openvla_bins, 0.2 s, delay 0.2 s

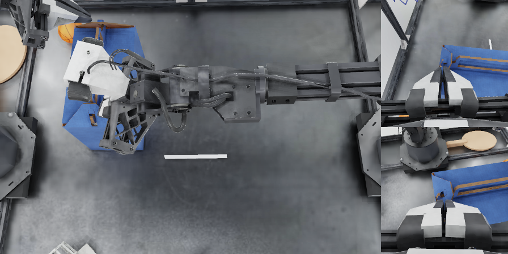R -153 -26 596, -65 11 75, 19 -94 30, 0. L -203 -212 656, 83 6 56, 13 94 -30, 0. Camera 781, -2 -30 -95

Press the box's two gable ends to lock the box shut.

128 130 127 128 128 128 0 128 125 129 128 128 128 0
